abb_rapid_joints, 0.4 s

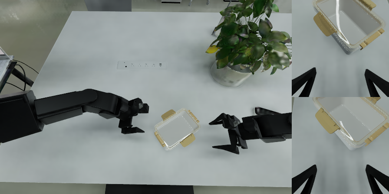R joints -19 67 62 -102 -28 38 9, 340 -239 80, 5 65 -76, 99 -10 -3, 87. L joints 40 -39 -80 97 36 -32 -27, 396 40 81, -6 -67 -74, -100 10 -1, 86. Torso joints 40. Base. Camera 221 27 593, 49 0 -87, 1 -100 0
T_ROB_R: MoveAbsJ [-18.7,66.7,62.4,-102.3,-27.5,37.9,8.6], vmax, fine, tool0;
T_ROB_R: g_MoveTo 87.4;
T_ROB_L: MoveAbsJ [39.6,-38.7,-80.3,97.4,36.2,-32.2,-27.5], vmax, fine, tool0;
T_ROB_L: g_MoveTo 86.5;
Set_torso [39.7];
Set_base [0.0,0.0,0.0];

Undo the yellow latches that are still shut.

T_ROB_R: MoveAbsJ [-30.2,58.4,63.4,-89.2,-12.3,57.2,-7.7], vmax, fine, tool0;
T_ROB_R: g_MoveTo 88.2;
T_ROB_L: MoveAbsJ [25.5,-42.9,-77.0,106.0,30.4,-13.1,-22.7], vmax, fine, tool0;
T_ROB_L: g_MoveTo 88.1;
